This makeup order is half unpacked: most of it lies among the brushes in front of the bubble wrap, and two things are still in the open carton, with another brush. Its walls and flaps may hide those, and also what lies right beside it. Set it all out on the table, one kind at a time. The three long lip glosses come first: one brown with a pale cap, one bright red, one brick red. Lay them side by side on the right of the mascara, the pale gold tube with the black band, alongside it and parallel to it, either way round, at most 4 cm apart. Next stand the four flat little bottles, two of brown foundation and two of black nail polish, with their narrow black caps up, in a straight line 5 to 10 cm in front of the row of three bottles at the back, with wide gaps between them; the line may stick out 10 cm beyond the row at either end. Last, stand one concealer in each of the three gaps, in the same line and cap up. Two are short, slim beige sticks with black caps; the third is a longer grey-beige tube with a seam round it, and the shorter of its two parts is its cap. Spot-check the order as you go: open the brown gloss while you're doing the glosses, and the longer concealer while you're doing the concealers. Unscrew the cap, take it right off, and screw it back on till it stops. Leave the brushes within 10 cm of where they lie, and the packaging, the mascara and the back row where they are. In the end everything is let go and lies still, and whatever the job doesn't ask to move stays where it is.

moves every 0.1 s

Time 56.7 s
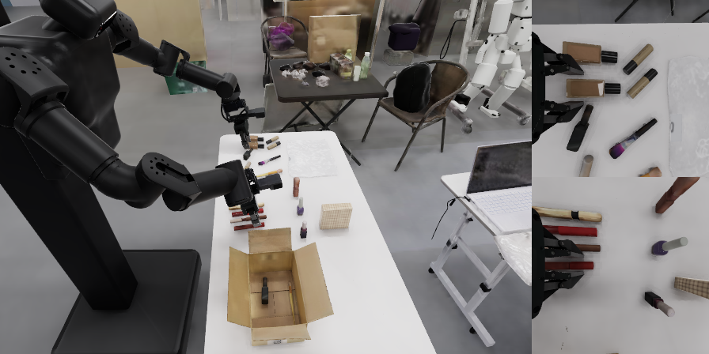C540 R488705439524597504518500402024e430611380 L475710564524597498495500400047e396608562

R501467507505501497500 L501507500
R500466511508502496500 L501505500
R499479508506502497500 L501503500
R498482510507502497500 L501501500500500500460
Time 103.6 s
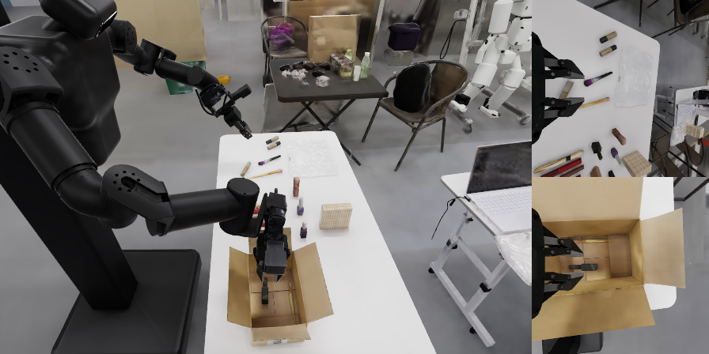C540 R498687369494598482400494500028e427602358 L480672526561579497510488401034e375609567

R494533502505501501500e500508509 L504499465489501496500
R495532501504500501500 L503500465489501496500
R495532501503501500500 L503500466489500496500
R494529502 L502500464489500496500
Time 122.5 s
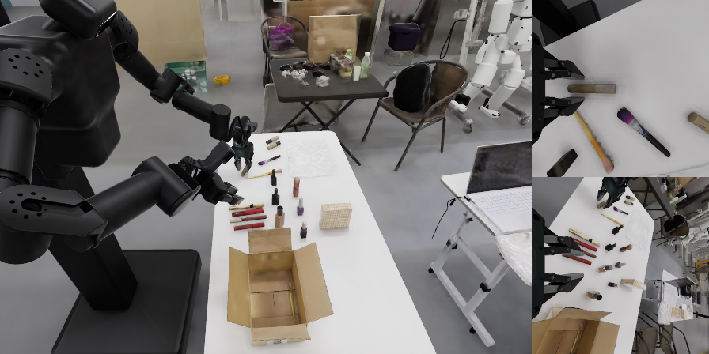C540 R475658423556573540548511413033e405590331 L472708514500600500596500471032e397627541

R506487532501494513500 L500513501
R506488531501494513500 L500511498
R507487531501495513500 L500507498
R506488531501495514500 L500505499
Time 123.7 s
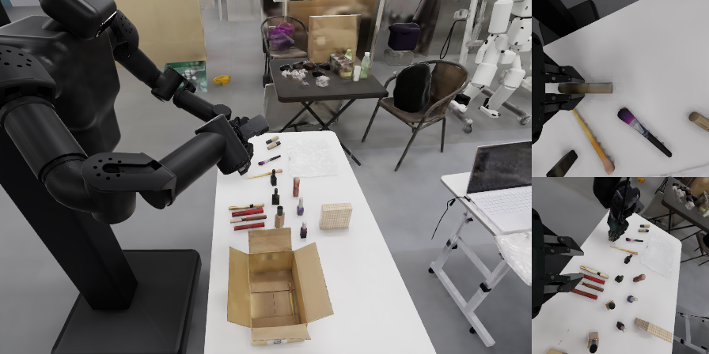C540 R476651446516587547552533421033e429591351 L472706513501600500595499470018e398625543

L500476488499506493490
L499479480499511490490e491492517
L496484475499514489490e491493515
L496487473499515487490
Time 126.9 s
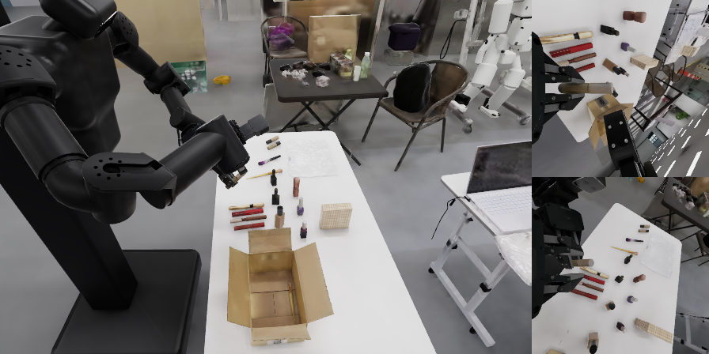C540 R476651446516587547552534421033e429591351 L469671448562550440470445423018e390622551

hold
hold
L498500499
L498500499
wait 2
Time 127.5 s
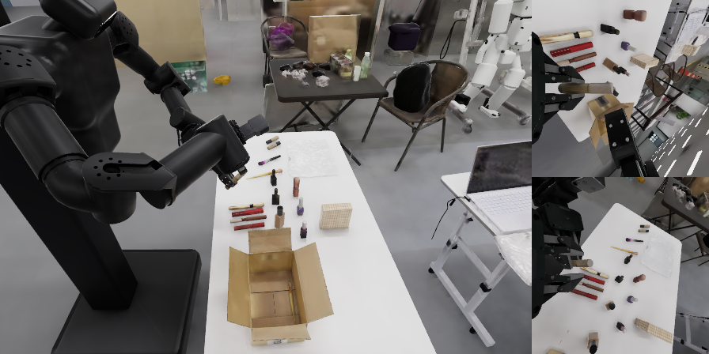C540 R476651446516587547552534421033e429591352 L469671448562550439469445423018e390622551

hold
R500508506
R500515510
R497512508
R499510506
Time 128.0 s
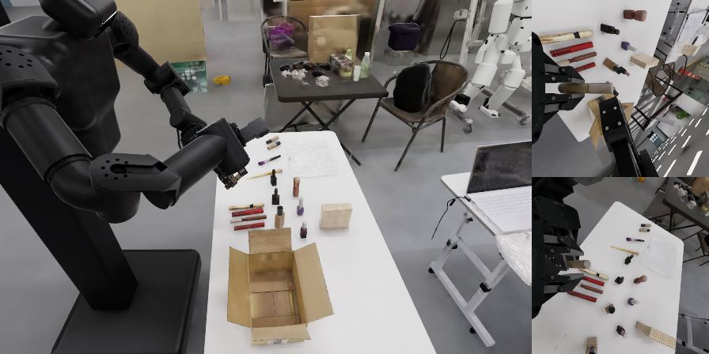C540 R476655449516587547552533421033e430593354 L468671448562550439469444423018e390622551

R502511506
R500509505
R500507504
R501507504
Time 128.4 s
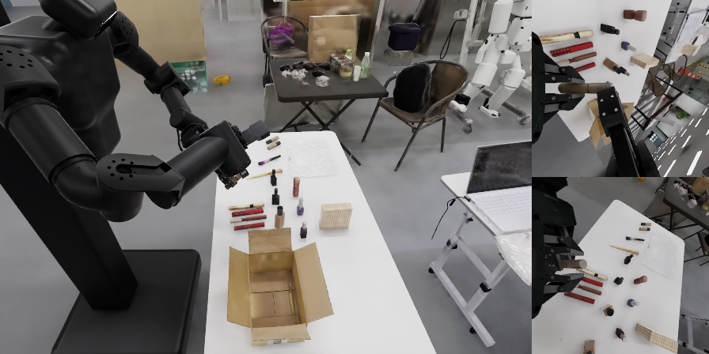C540 R477659451516587547552533421033e430595356 L468671448562550439469444423018e390622551

R500508504
R500506504
R500506503
R501506503
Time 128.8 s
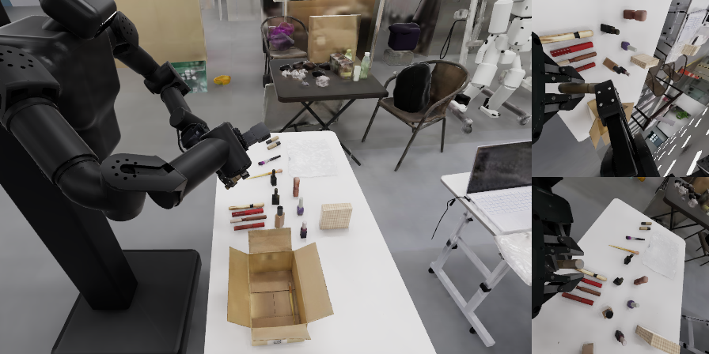C540 R477661452516587547552533421033e431596357 L468671448562550439469444423018e390622551

R500505502
R500503502
R500501501500500500467
R499501501500500500467
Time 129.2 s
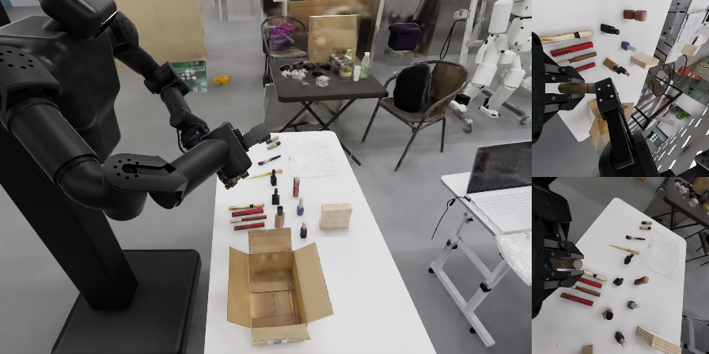C540 R477662453516587547552533421020e431596358 L468671448562550439469444423018e390622551

R499500500500500500479
R500501500500500500482
R500501500500500500482
R500500500500500500482
R500500500506495502490 L500500499494505499490
R499500501512489503490 L500500499488511497490
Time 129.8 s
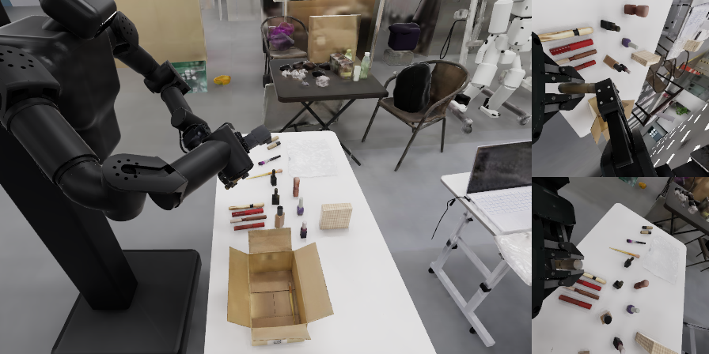C540 R477662453511584553556539427018e431596357 L468671448559545433464440428018e390622552

R500499500514488504490 L500499499486513496490
R501498500514488504490 L501498500486512496490
R501498500513488504490 L501498500487512496490
R501498500513488503490 L501499499487512496490
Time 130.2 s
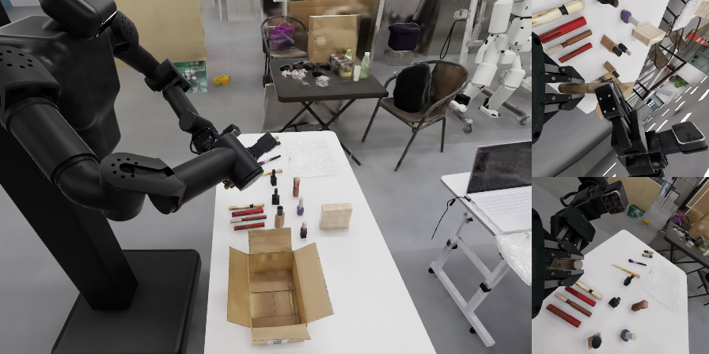C540 R476662453495571571565556449018e431595357 L467671448546526415449430451018e391621553

R501499500513488503490 L502500499486512496490
R500500500513488504490 L502500499486512497490
R501500500513488503490 L503500500487512497490
R501499500513488503490 L503500500487512496490
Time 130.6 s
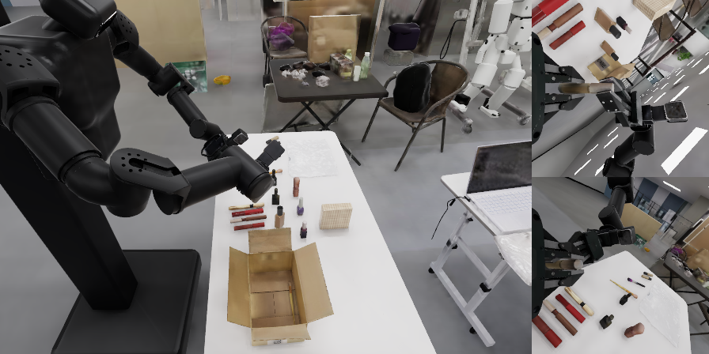C540 R476661454477554581570567475018e433595360 L467670447529504404438425478018e395623548

R501501500507493502490 L504501500493506498490
R501502500 L505502499
L502499500
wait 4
R502498501
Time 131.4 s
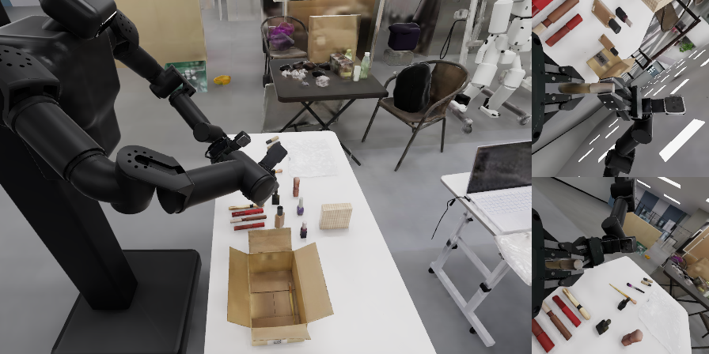C540 R477661453474551582570569480018e434596362 L467670447526501403436425482018e397624546

R504496501
R505495501
R506494502
R506493502
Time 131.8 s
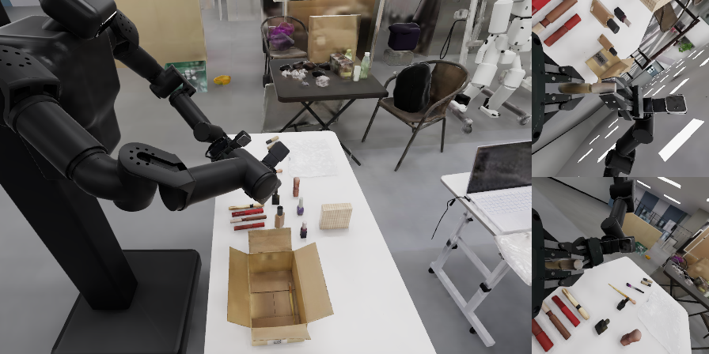C540 R478660454473551582569569480018e435595364 L468670447526500404436425482018e397624546

R506494502
R506493502
R507493502
R507493502
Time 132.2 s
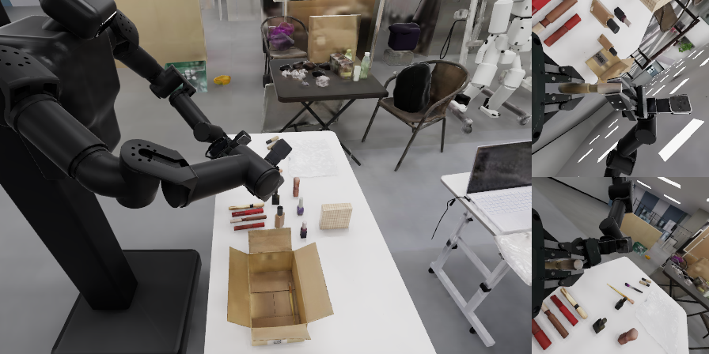C540 R480659454473551582569569480018e436594365 L468670447526500404436425482018e397624546

R506493502
R507493502
R507493502
R507493502
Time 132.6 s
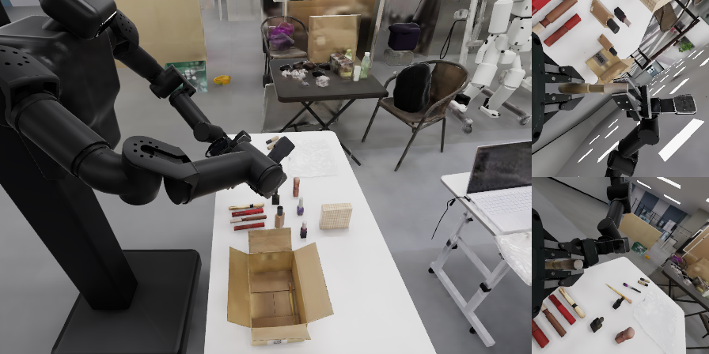C540 R482657455473551582569569480018e437593366 L468670447526500404436425482018e397624546

R507493502
R506493502
R506493502
R507493502
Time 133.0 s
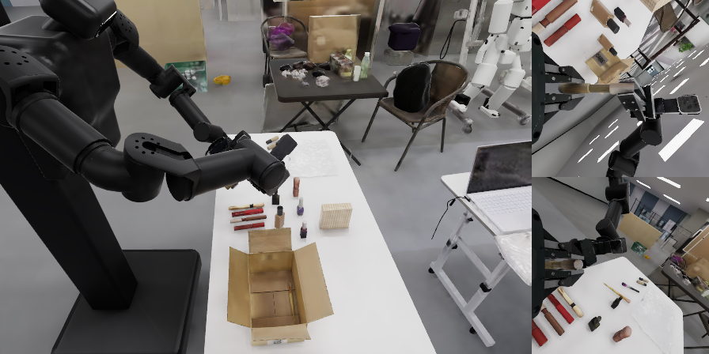C540 R483655455473551582569569480018e438592367 L468670447526500404436425482018e397624546

R507493502
R507494501
R508493501
R507494501
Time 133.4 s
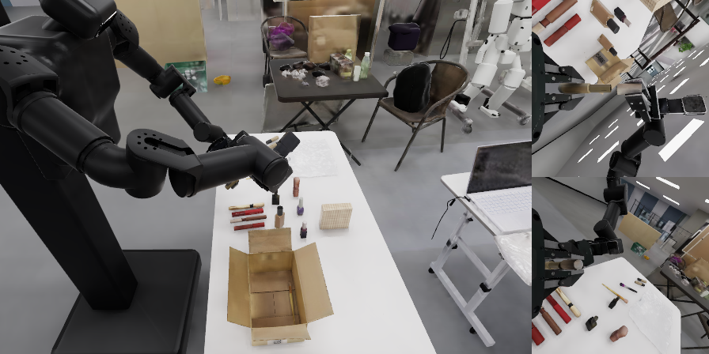C540 R485653456473550582569569480018e439591369 L468670447526500404436425482018e397624546

R507494501
R507494501
R507494501
R507494501
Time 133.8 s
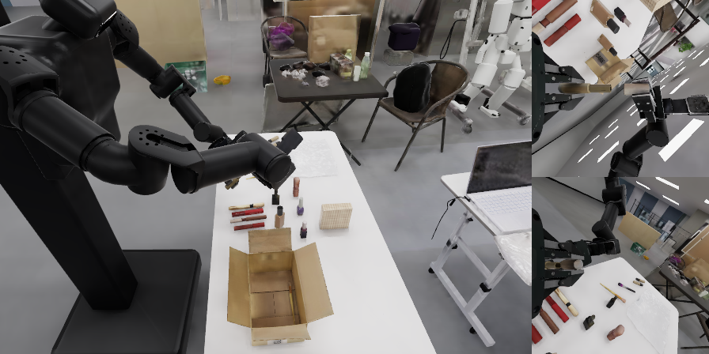C540 R487651457473550582569569480018e440590370 L468670447526500404436425482018e397624546

R507494501
R506494501
R504496500
R503498500
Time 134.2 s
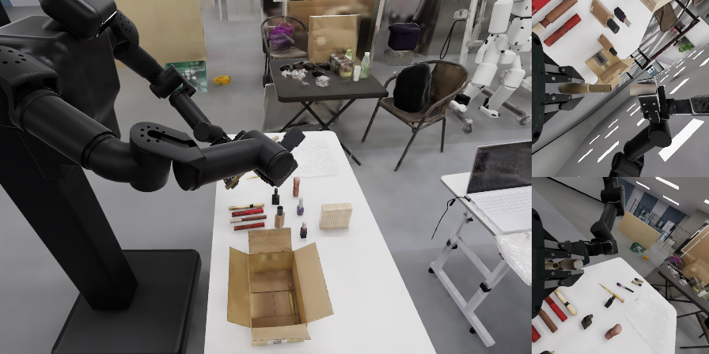C540 R489650457473550582569569480018e440589371 L468670447526500404436425482018e397624546

R502499500
R502499500
R502499499
R502499499
R502499499
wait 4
R498502500
R496504499
R495504499
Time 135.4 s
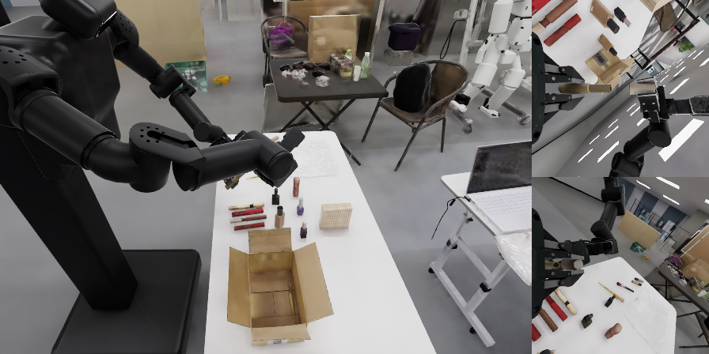C540 R488650457473551582570569480018e440589371 L468670447526500404436425482018e397624546

R494505499
R494505499
R495505499
R495505499
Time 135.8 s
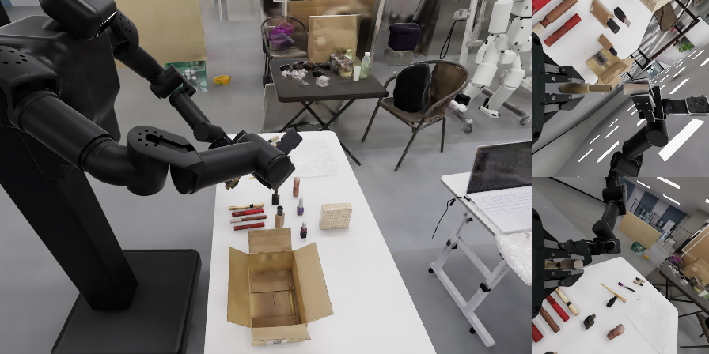C540 R487652456473551582570569480018e439590369 L468670447526500404436425482018e397624546

R494506499
R495505499
R494505499
R494506499
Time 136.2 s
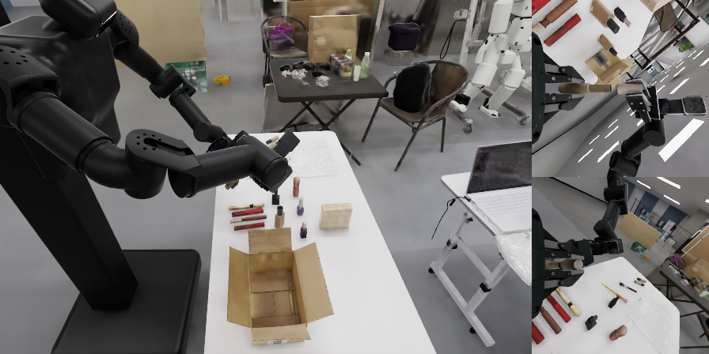C540 R485654456473551582570569480018e438591368 L468670447526500404436425482018e397624546

R494505499
R494505499
R494506499
R495505499
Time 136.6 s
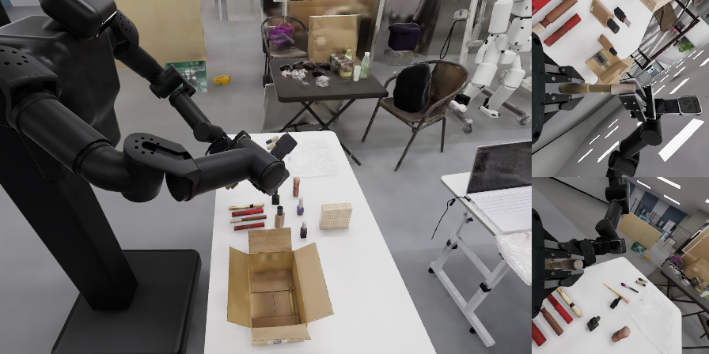C540 R483655455473551582570569480018e437592367 L468670447526500404436425482018e397624546

R495505499
R493506499
R493505499
R494505499
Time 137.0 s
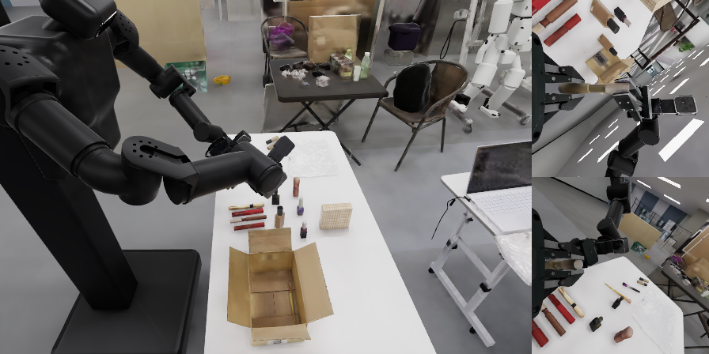C540 R482657455474551582570569480018e436593365 L468670447526500404436425482018e397624546

R493505499
R493505499
R493506499
R493506499
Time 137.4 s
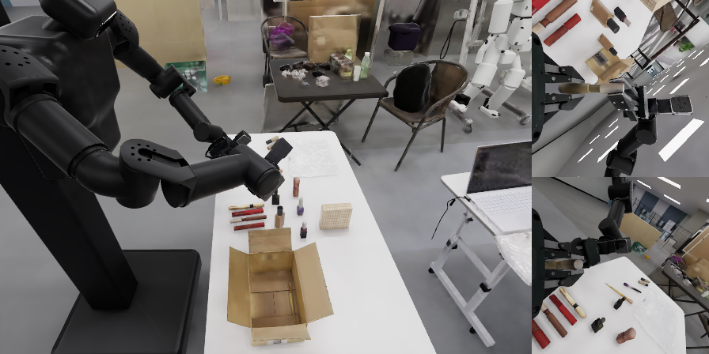C540 R480658454474551582570569480018e435594364 L468670447526500403436425482018e397624546

R494505499
R494505499
R493506499
R493506499
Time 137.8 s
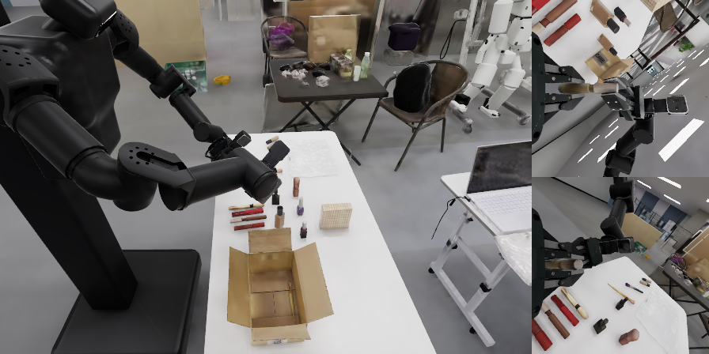C540 R478660454473551582570569480018e435595363 L468670447526500403436425482018e397624546

R494505499
R493505499
R494505500
R495504500
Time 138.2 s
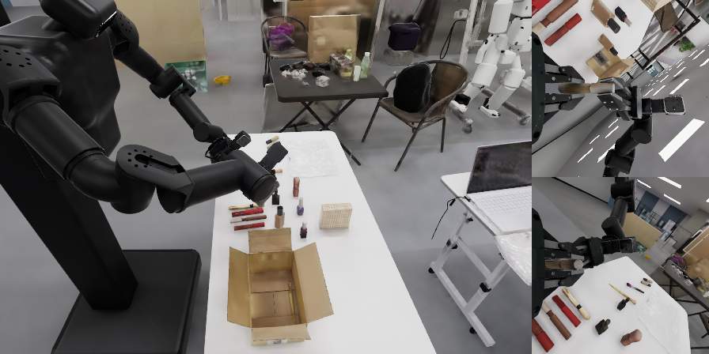C540 R477661453474551582570568480018e434595362 L468670447526500403436425482017e397624546

R496503500
R496503500
R497502500
R497502500
R497502500
R497502500
R498502501
R498501501
hold
R499501500494505499490 L502500500505495501490
R499502500489510498490 L502500500510491502490
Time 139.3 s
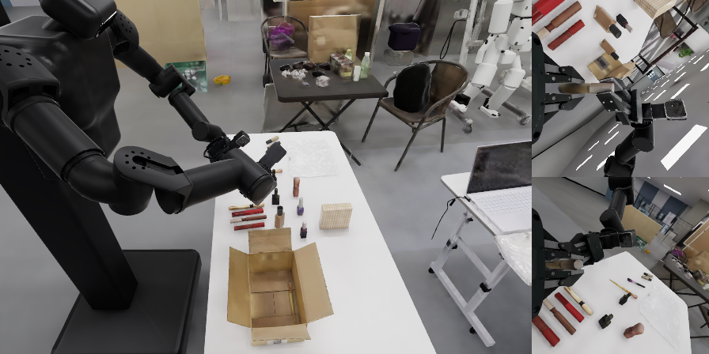C540 R477663453480557580569566471018e433595361 L468671447531507405439425474018e396623547

R497498500489510498490 L499497500511490502490
R498498500489510498490 L499497501511489503490
R498498501489510497490 L499497500511489503490
R498498500489510497490 L499498500511489503490
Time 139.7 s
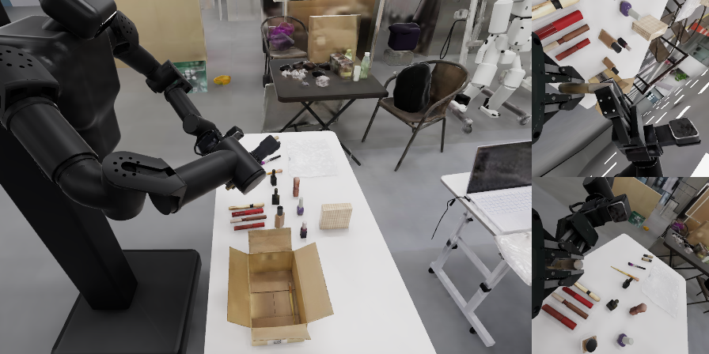C540 R477663453496571571565555449018e431595357 L468671447546525415448429452017e392621552

R498498500489510498490 L498498500511490503490
R498499500489510498490 L498498500512490503490
R499499500489510497490 L499498500512489503490
R499499500488510497490 L499498500511489502490
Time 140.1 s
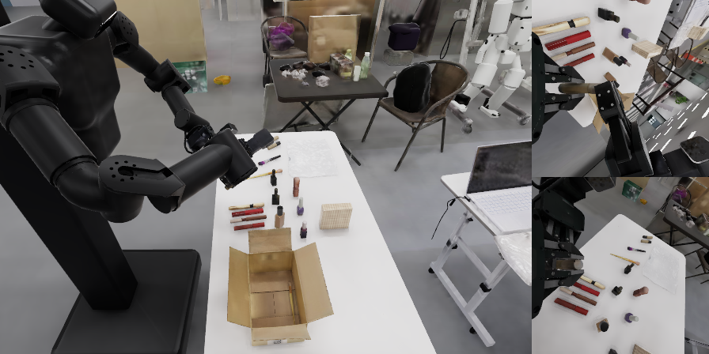C540 R477662453509582557557542430018e430596357 L468671448557542429461438432017e390621553

R499500500488510497490 L499499500511490502490
R500501500488511497490e498511507 L500499500512489503490
R500501500488511497490e499512509 L500499499512489503490
R499501500489511497490 L500499499512490503490
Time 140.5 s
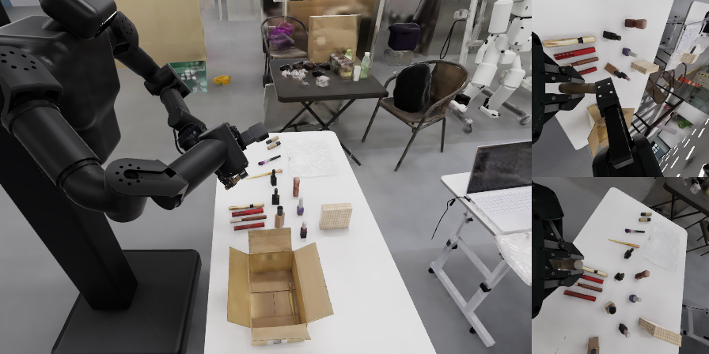C540 R477662452521590538546525415018e430599360 L468671448565556449477450416018e391624549

R501498501494506498490 L500499499507494501490
R503496502 Le496504495
R505495502
R504496502
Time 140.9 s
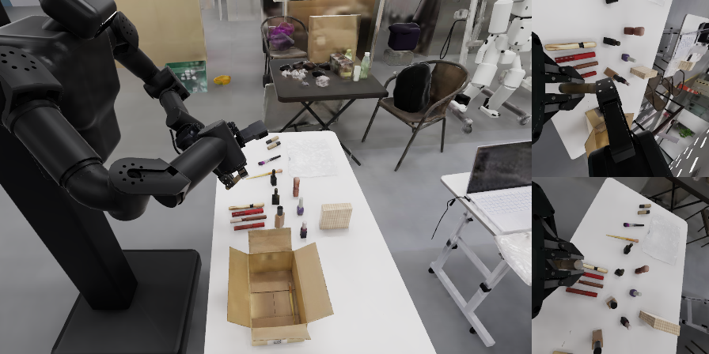C540 R478662452523591534543522413018e430600361 L469671448566558453480453414017e390625547

R503497501
R502497501
R503497501 L498501499
R503497501
R502498501
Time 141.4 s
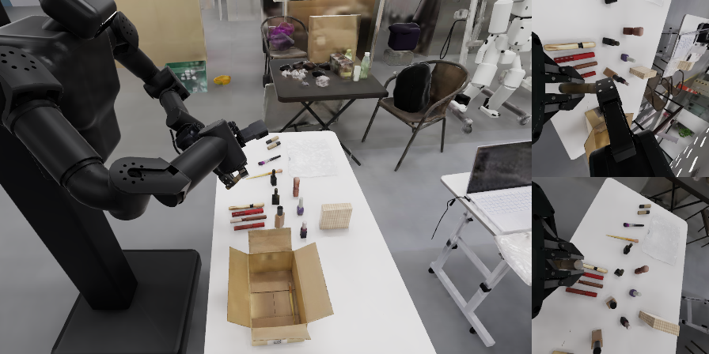C540 R478662452523591534543522413018e431600361 L469671448567558453480454414017e390625547

R502498501
R501498500
R501499500
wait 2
R499501500
R497502499
R497502499 L499501500500501501516
R498502500 L500501500500501500516
L501499501500500500513
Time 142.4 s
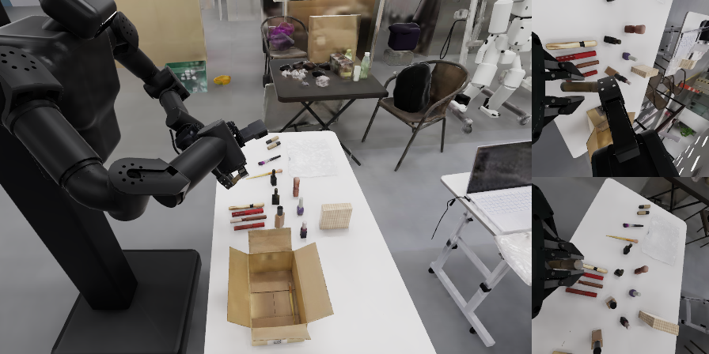C540 R478662452524591535543522413018e430600361 L468671448566559452479453414030e390625547

R499502499 L503499502
R499502499 L502499501
R499502499
R499502499
R499502499 L497496504
L493493507
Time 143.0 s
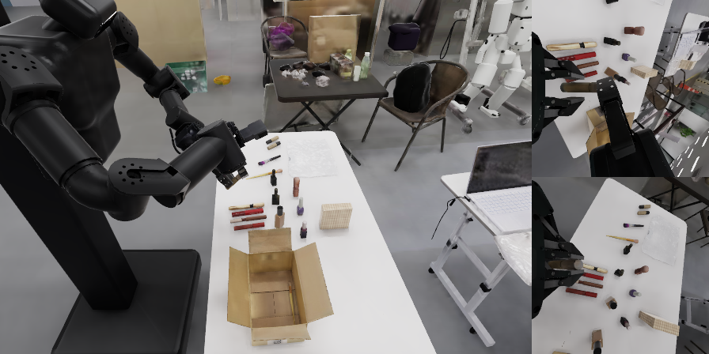C540 R478662452523591535543522413018e430600361 L468670449566559453480453414032e390624548

L488489511
L484487515
R504503497500502497490 L490492523501497501500
R508506493500503494490 L498498530503494502500
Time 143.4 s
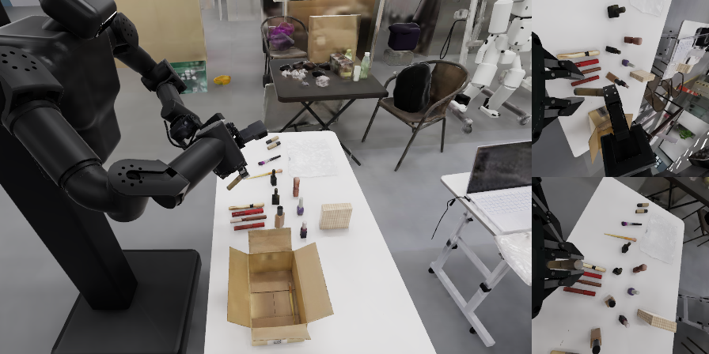C540 R479663452527590534543520412018e429601360 L463666457567560455483454413032e387620555

R513511487500506490490 L505505532503493503500
R519514482499510486490 L510508531503493503500
R518517480499510485490 L512510532504493503500
R517519480500510485490 L512510532504493503500
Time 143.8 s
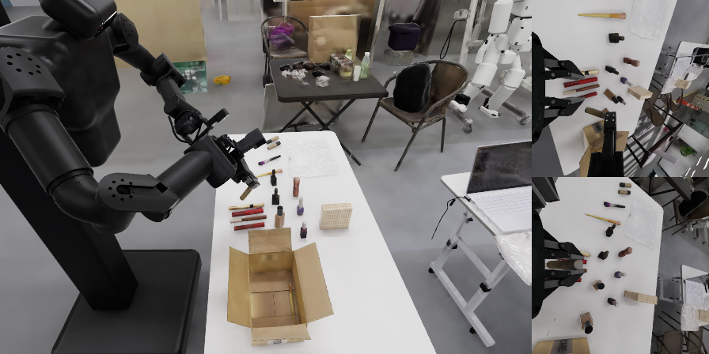C540 R489667445551581528534511407018e423606356 L467669469568565465493458410032e385617559

R516519480500510485490 L512510532504492503500
R516520480499510485490 L513510532504492502500e495497504
R516520480499510485490 L513510532504493502500
R517521479500510485490 L511511533504493503500
